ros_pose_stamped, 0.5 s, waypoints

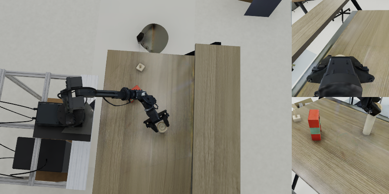R 370 -41 116, 53 -64 -56, -84 -47 -26, 39. Camera 318 -226 1323, -1 24 -97, 100 5 0
pose: {position: {x: 0.3703, y: -0.0409, z: 0.1159}, orientation: {x: 0.729, y: -0.497, z: 0.453, w: 0.129}}
gripper: {position: 0.0393}

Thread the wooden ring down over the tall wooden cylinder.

pose: {position: {x: 0.3749, y: -0.0361, z: 0.1078}, orientation: {x: 0.731, y: -0.498, z: 0.450, w: 0.125}}
gripper: {position: 0.0283}
